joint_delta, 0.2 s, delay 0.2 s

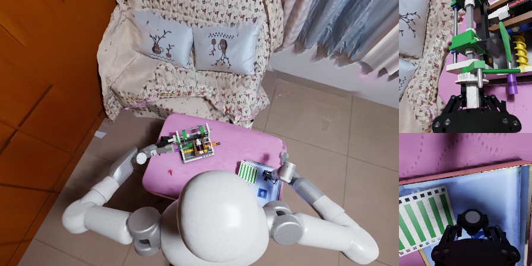R joints -49 69 13 -121 130 28 -57, 219 -369 65, 10 4 -99, -53 -84 -8, 31. L joints -47 67 81 -96 -16 -6 -15, 468 191 137, 54 -62 -57, -80 -16 -58, 19. Camera 46 33 1262, 37 -1 -93, -7 -100 -2

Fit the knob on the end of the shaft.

R610449432486513439510469 L500500500500500500500481
